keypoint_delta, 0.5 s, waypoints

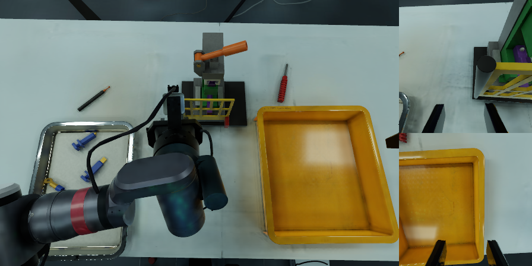R 409 408 104, 4 100 6, 100 -4 -4, 48. L -57 510 179, -12 69 71, 99 8 8, 48. Camera 612, 1 96 29, 100 -1 0

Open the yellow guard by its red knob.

L608548460550449521550461547
